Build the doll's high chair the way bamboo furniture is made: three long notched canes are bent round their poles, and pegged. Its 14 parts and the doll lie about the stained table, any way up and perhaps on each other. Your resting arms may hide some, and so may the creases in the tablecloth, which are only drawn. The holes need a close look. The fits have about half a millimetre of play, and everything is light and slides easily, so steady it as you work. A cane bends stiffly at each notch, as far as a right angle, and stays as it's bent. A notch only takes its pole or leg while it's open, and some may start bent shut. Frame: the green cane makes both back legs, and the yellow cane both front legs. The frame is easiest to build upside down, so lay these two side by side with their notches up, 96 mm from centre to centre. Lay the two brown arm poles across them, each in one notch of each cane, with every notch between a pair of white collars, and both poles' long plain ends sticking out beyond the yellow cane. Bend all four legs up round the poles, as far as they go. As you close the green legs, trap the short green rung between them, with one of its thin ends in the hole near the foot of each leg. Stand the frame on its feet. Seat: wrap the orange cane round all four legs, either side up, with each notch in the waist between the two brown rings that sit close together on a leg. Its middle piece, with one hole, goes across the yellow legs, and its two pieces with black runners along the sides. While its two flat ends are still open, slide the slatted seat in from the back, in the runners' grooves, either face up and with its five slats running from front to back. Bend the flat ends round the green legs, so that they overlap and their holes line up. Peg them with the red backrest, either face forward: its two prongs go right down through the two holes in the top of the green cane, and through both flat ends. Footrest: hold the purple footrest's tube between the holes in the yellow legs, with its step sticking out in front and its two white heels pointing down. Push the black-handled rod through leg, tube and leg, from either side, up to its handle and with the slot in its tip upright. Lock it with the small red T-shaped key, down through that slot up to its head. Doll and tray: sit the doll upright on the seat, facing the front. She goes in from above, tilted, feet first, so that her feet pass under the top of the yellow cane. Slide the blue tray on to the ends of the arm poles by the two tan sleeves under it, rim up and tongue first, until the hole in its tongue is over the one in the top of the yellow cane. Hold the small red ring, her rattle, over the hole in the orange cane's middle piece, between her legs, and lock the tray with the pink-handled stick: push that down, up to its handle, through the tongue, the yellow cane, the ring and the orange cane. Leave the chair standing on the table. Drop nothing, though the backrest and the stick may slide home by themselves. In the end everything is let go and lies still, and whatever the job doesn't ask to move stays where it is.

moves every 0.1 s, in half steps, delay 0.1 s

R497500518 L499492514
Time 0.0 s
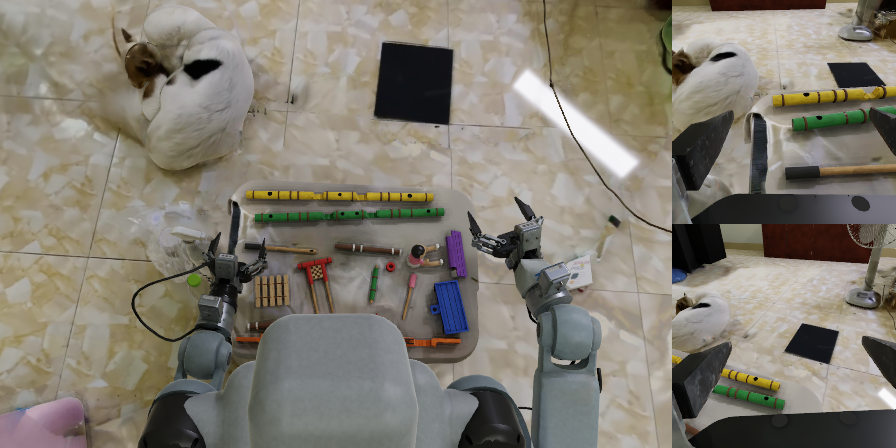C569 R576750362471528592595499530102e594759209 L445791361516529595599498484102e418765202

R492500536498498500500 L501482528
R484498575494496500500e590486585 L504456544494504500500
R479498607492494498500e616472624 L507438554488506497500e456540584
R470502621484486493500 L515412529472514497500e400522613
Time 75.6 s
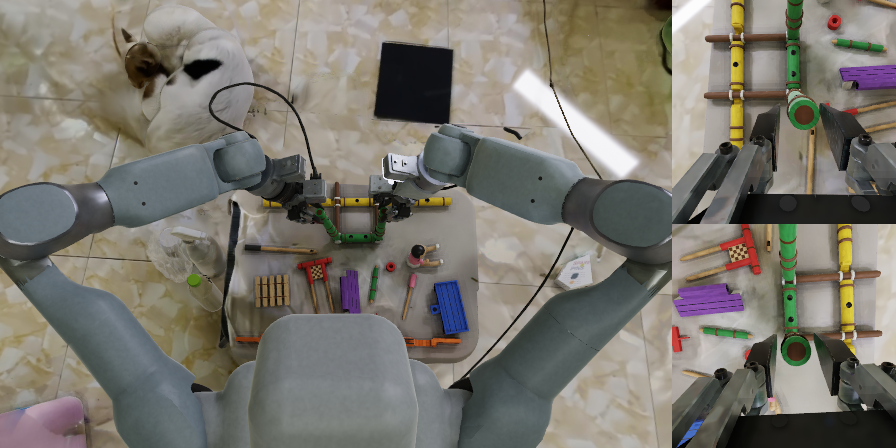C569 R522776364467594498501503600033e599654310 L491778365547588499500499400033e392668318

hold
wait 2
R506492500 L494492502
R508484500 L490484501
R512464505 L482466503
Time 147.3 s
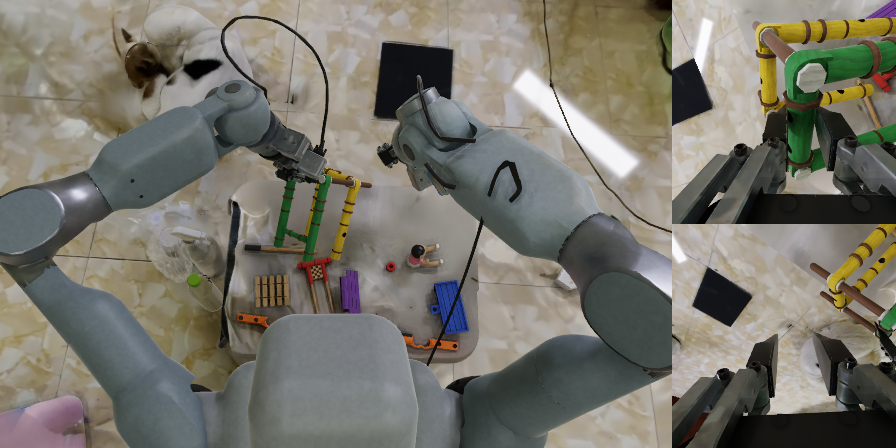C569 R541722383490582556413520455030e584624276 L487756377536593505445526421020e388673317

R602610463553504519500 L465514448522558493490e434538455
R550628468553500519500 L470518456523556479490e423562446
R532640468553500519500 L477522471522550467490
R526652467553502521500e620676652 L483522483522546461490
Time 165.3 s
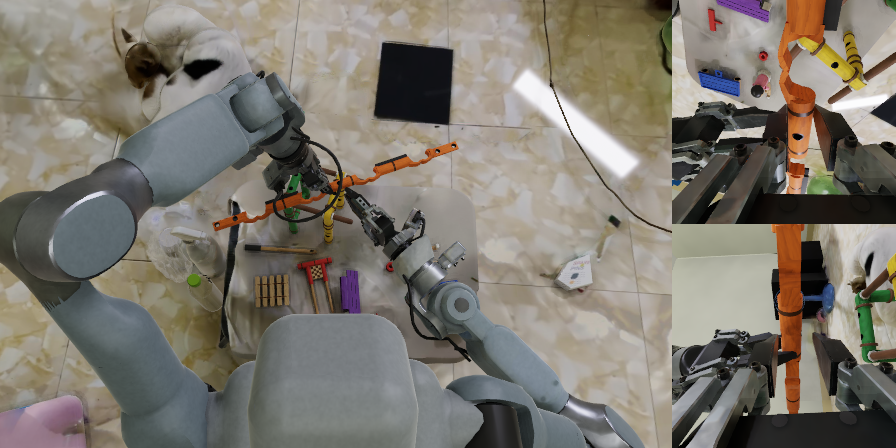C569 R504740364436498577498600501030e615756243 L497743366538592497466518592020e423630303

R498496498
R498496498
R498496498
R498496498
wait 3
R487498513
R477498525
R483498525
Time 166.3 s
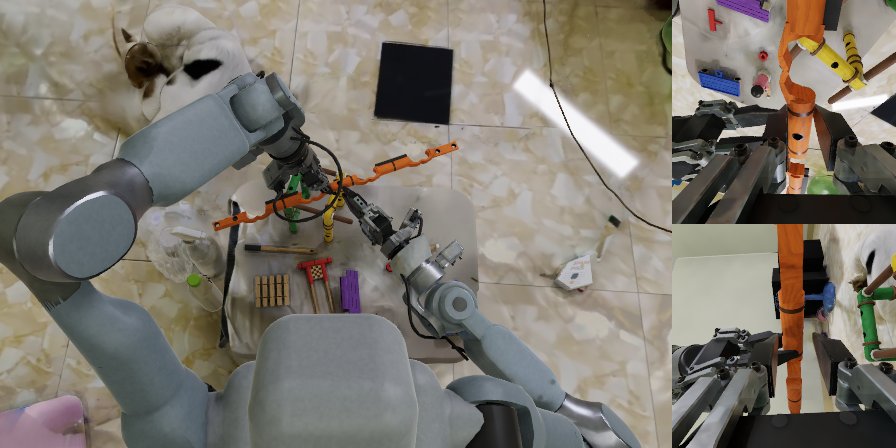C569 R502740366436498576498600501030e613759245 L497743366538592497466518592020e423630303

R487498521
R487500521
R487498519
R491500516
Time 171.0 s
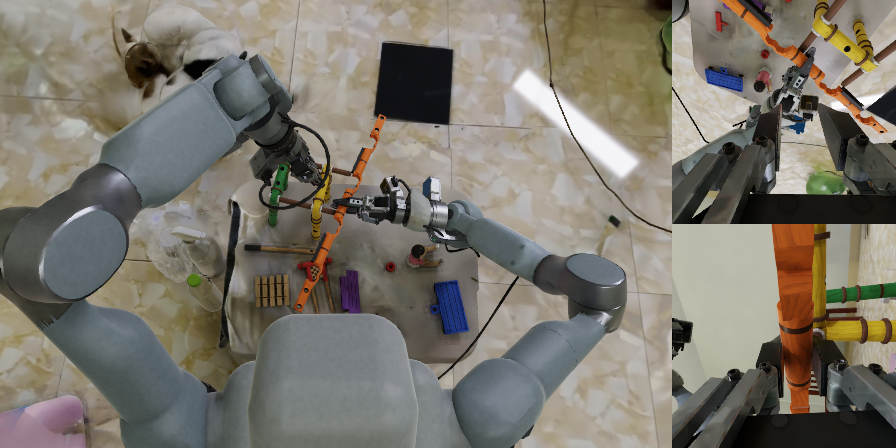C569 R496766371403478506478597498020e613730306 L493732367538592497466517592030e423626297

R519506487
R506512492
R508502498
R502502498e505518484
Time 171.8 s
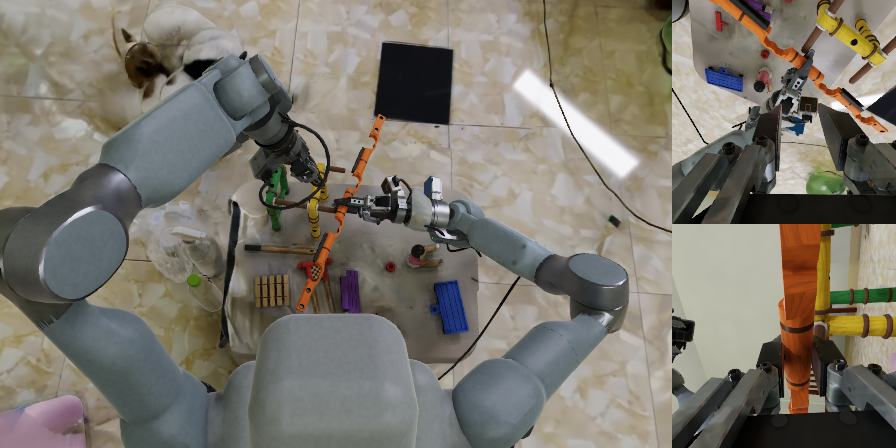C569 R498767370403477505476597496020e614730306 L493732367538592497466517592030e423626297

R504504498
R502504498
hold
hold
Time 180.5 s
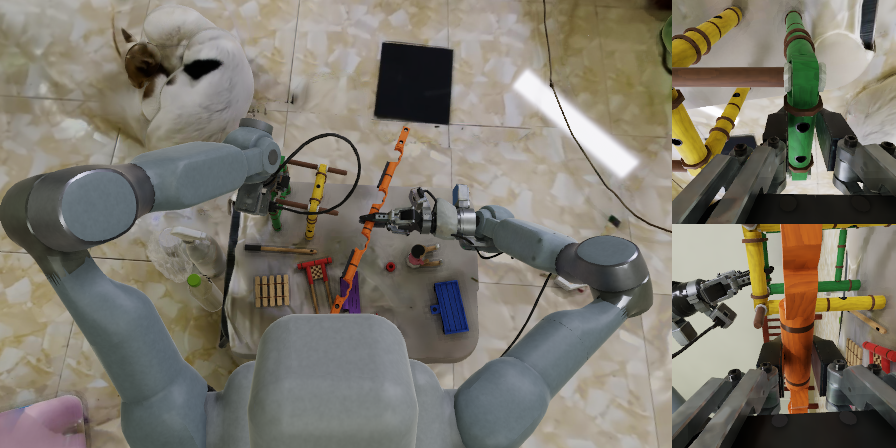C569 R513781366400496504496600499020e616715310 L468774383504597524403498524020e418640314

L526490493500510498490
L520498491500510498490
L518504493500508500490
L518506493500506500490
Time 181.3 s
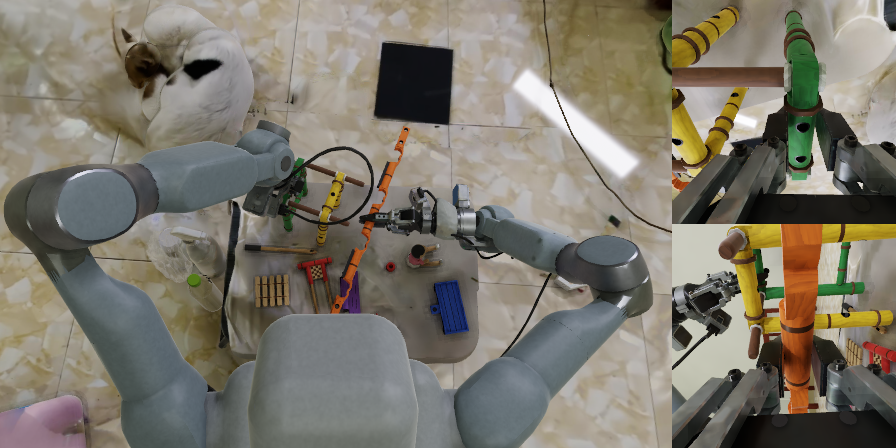C569 R513781366400496504496600499020e616715310 L475774380507597523407499536020e418642315

L508500500e490510503
hold
hold
hold
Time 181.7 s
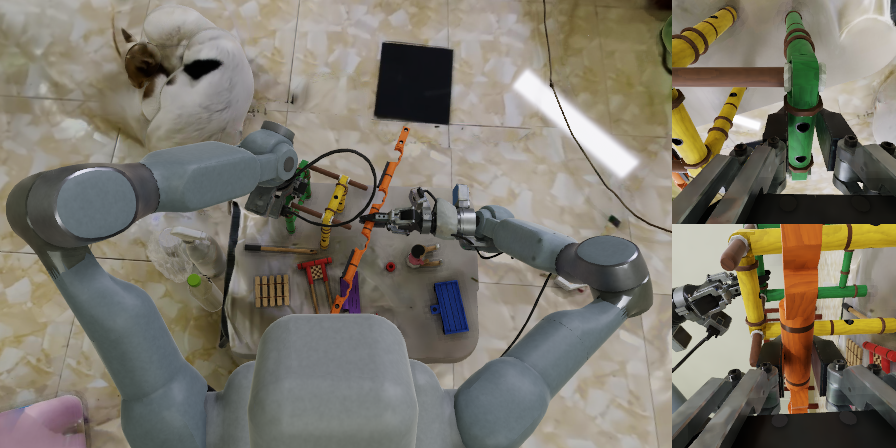C569 R513781366400496504496600499020e616715310 L476774380508597523407499537020e417643316

hold
hold
hold
hold
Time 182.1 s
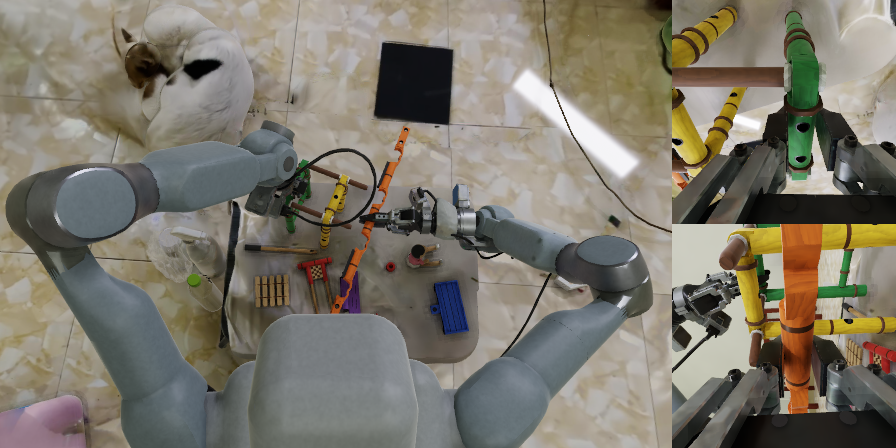C569 R513781366400496504496600499020e616715310 L476774380508597523407499537020e417643316

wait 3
L500506500
L500512500
L500512500
L500510500
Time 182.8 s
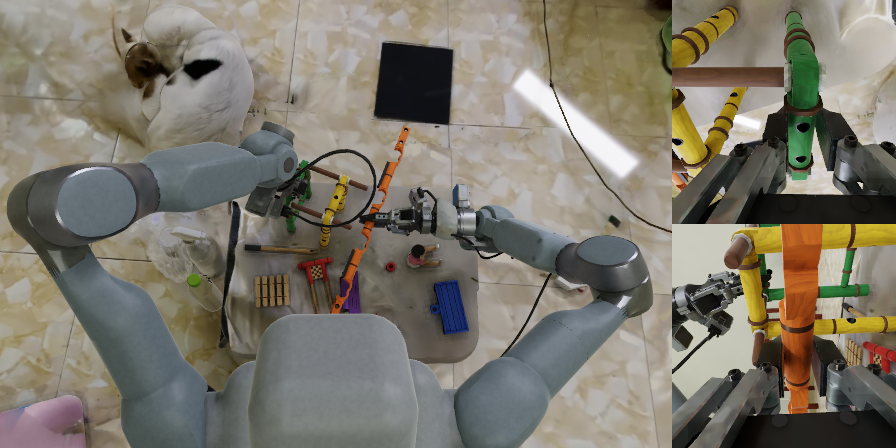C569 R513781366400496504496600499020e616715310 L476775380508597523407499537020e417643317

L500512502
L500514500
L498514498
L498508498e492508504
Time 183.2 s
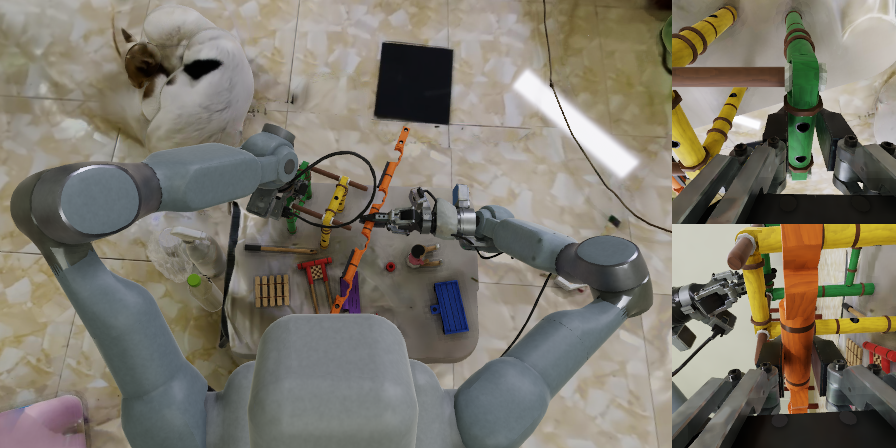C569 R513781366400496504496600499020e616715310 L476777381508597523407499537020e417644318

L498506498e492506502
L500500500
hold
hold
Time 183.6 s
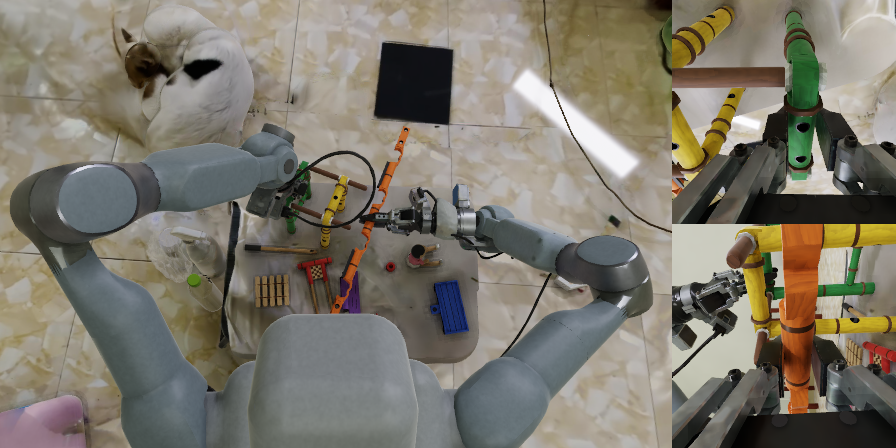C569 R513781366400496504496600499020e616715310 L476777381508597523407499537020e417645318

hold
L502502498500500500514
L502502498500500500512
L500500498500500500509
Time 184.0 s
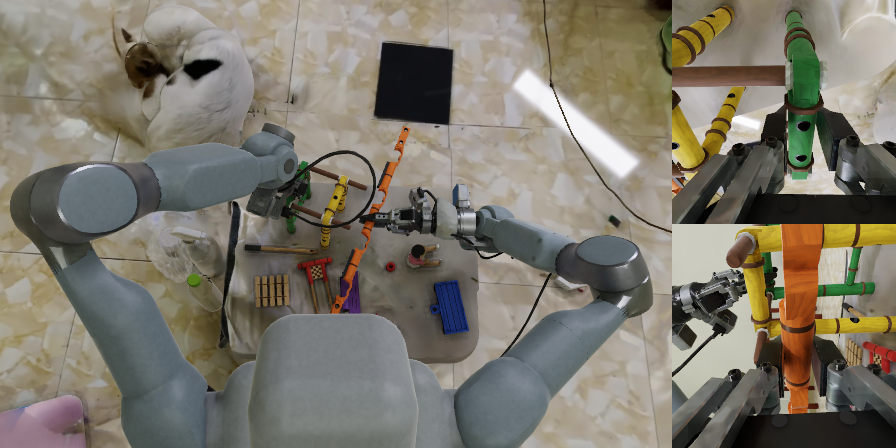C569 R513781366400496504496600499020e616715310 L476777381508597523407499537029e417645318

hold
hold
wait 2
L498492498
L498484496
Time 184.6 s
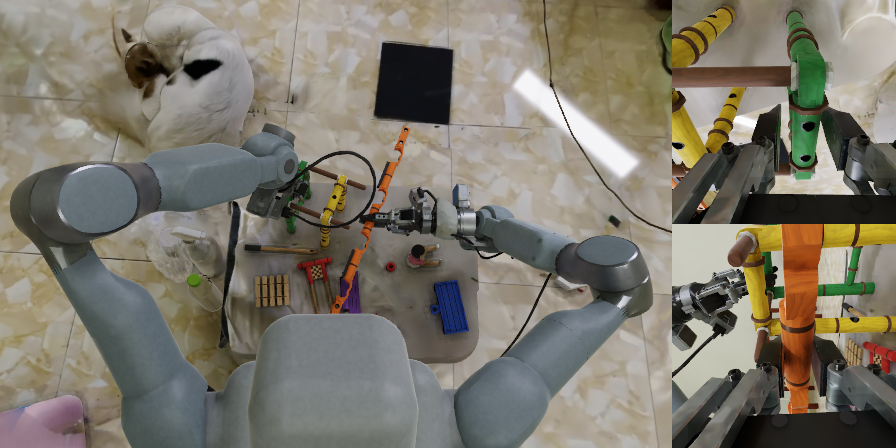C569 R513781366400496504496600499020e616715310 L476776381508597523407499537030e416644317

L496466492
L497452488
L496458494
L498472496
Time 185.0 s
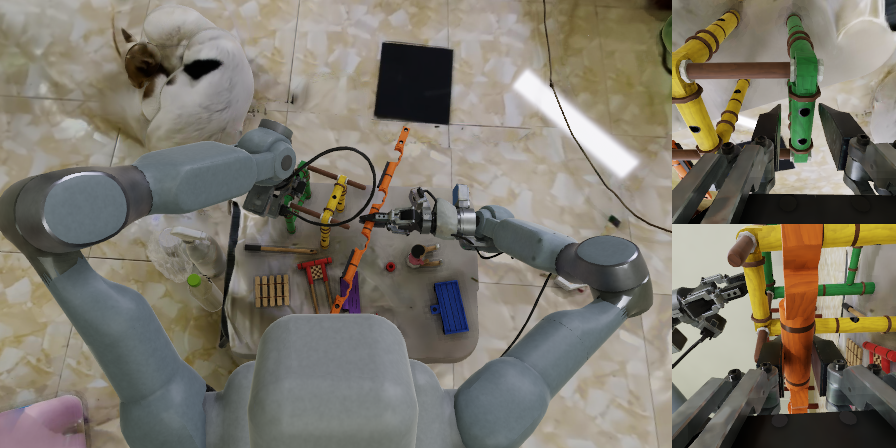C569 R513781366400496504496600499020e616715310 L476769379508597523407499537030e415641314

L498488496
L500496498
hold
hold
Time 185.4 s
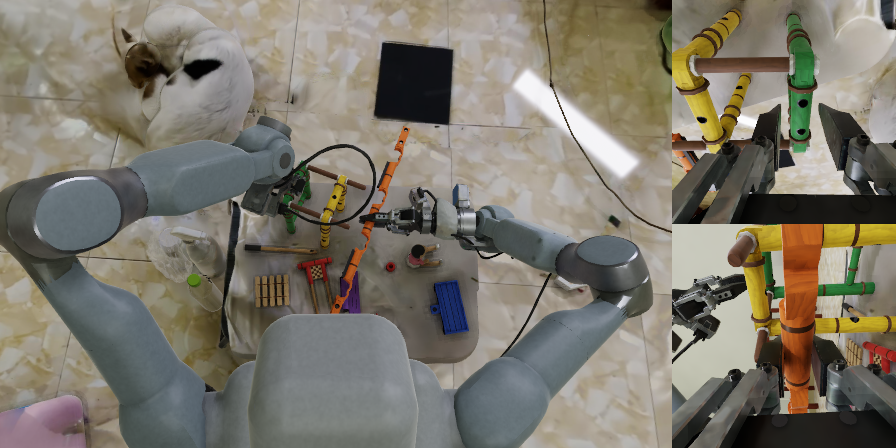C569 R513781366400496504496600499020e617713308 L475767379508597523407499537030e415640312

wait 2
R500480500508502498490
R502460500516504497490
R504416502536506494490
R506384502553508491490
R510366503561510491490
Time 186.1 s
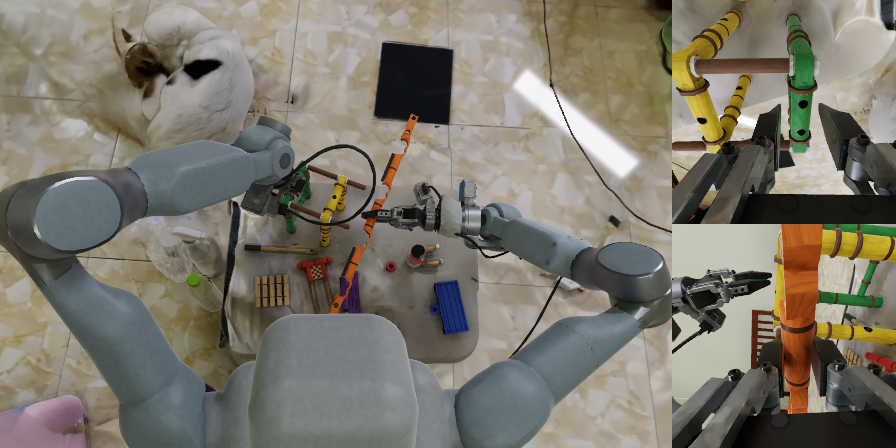C569 R514767366400501509503597523020e623707300 L475767379508597523407499537030e415640312

R514372499565512489490
R520392499567512487490
R524406501567510487490e532492414
R528428501565510485490e526504421
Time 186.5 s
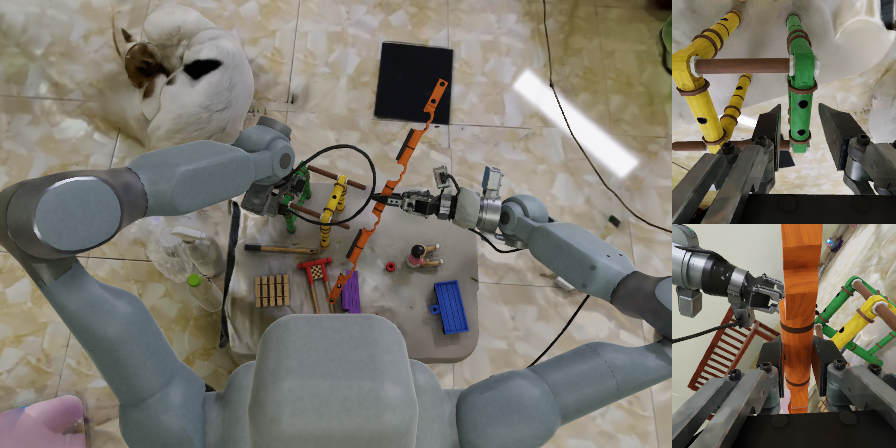C569 R519746365402504518515574565020e632700283 L475767379508597523407499537030e415640312

R532444504565512483490
R532466504563510481490
R534474506565510481490
R534490506563510479490
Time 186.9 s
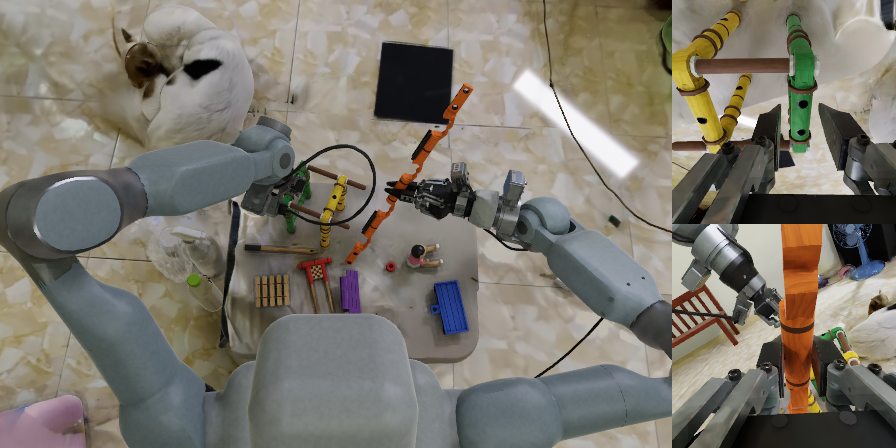C569 R525739366404506529529532590020e635700270 L475767379508597523407499537030e415640312

R532502506561512477490
R526512507561512477490
R522524505561510477490
R516532501547508480490
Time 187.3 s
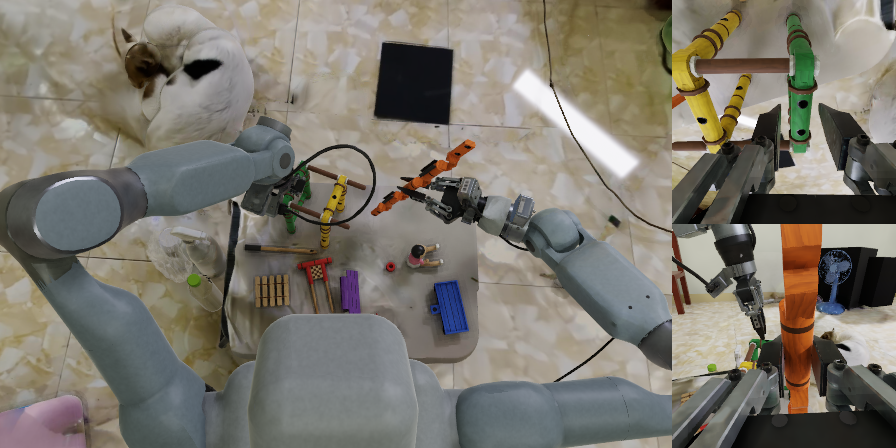C569 R531742367408507539537480591020e636700264 L475767379508597523407499537030e415640312

R510530501535508484490
R504522500523506489490
R502516500514502495490
R502528502527504487490
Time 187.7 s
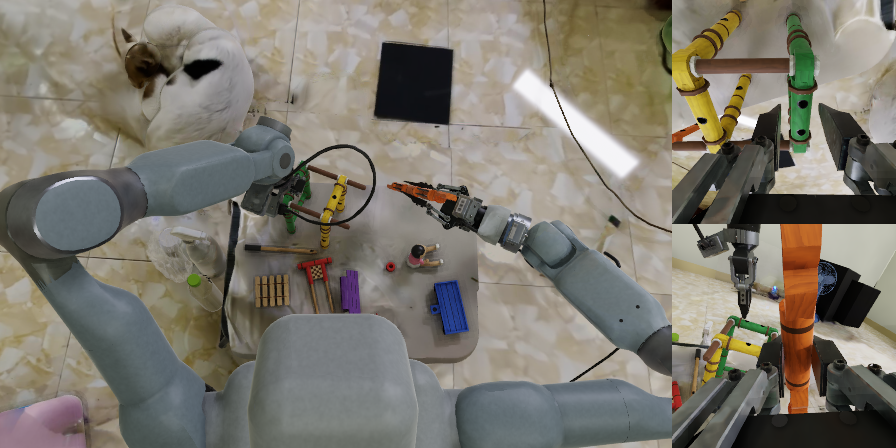C569 R532746367410506544538460583020e636701263 L475767379508597523407499537030e415640312

R502544506539508480490e500514504
R492558502547510476490e497522514
R482566503553512473490
R466574500554512471490
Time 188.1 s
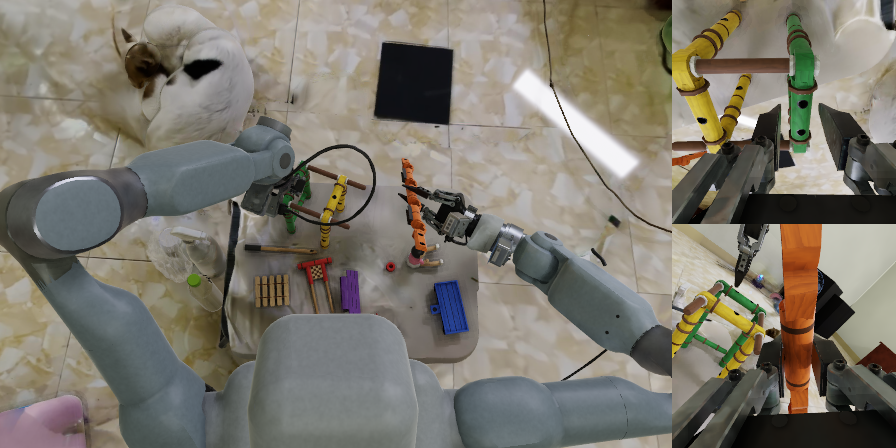C569 R531757369415505553532425558020e635705268 L475767379508597523407499537030e415640312

R458578500554512469490
R442584495552512469490
R432586497552512467490
R416582496546510468490
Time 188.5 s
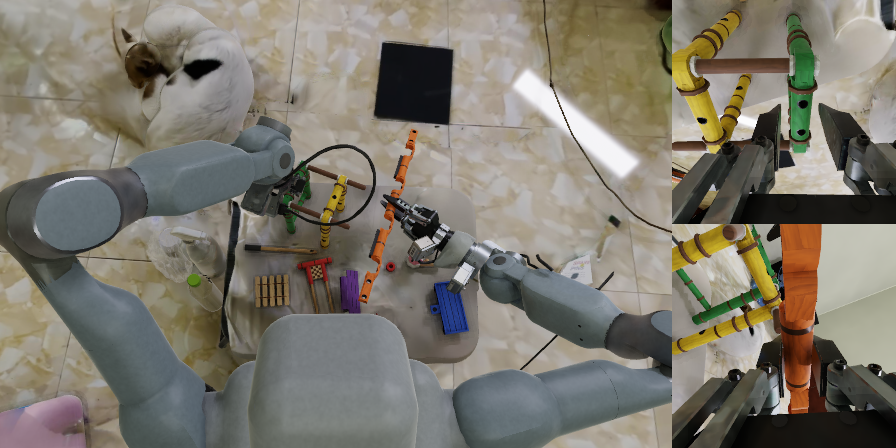C569 R520773371422501563513403519020e631714280 L475767379508597523407499537030e415640312

R412578502541510472490e453592566
R423558508523506487490e458580548
R441544517
R463524518
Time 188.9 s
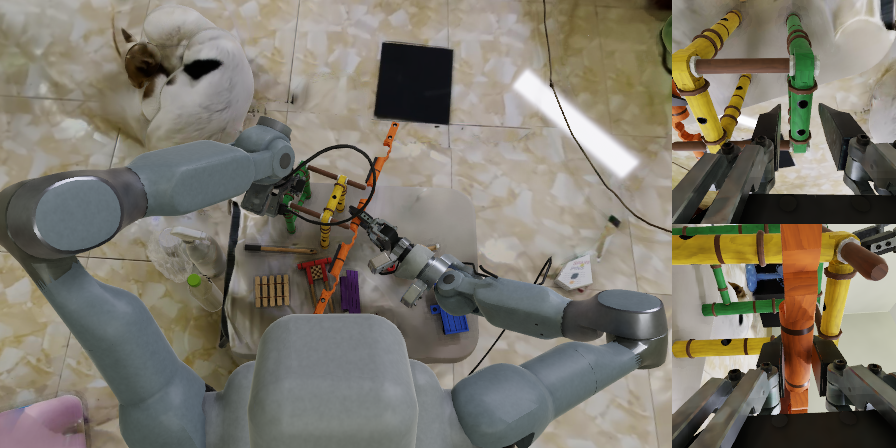C569 R504785373425499566502400500020e624727291 L475767379508597523407499537030e415640312

R475516513
R492510508
R498504502
R502504502
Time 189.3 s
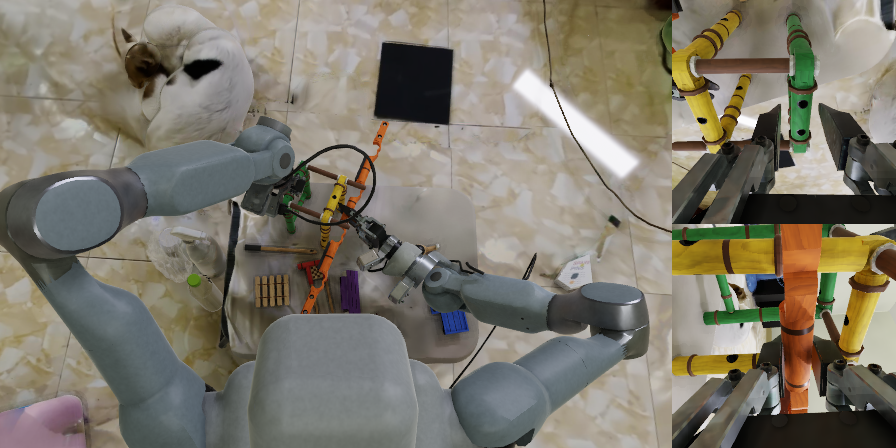C569 R501787374425498566502400500020e621731295 L475767379508597523407499537030e415640312

R502504502
hold
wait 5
R494498500498500498490
R490498501
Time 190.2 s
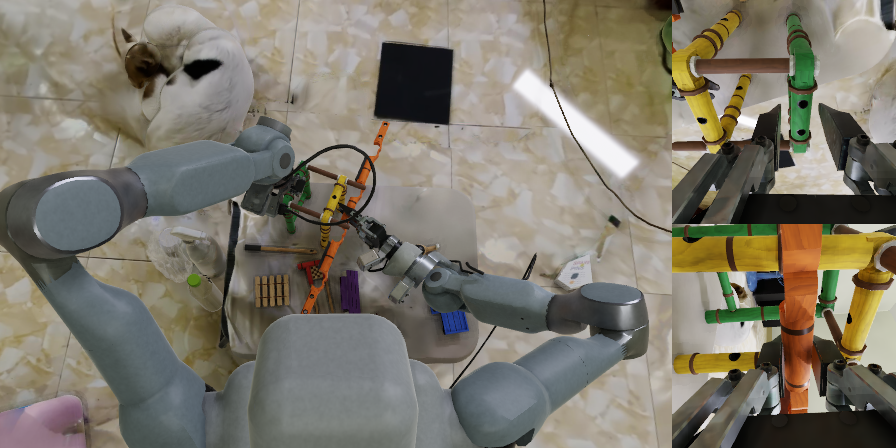C569 R501788374425500567501400501020e620731295 L475767379508597523407499537030e415640312

R488492501500498498490
R488492503
R486492503498498498490
R486494501
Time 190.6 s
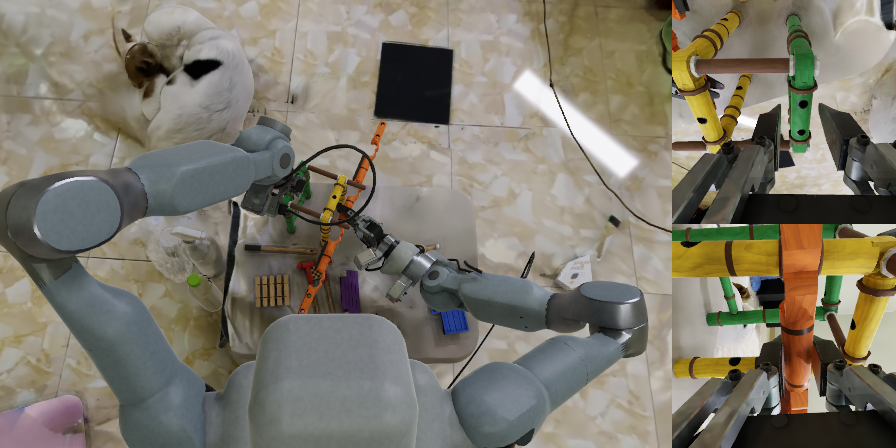C569 R499788375425502566500400502020e620731296 L475767379508597523407499537030e415640312

R492492502
R496494500
R498496502
R500496502
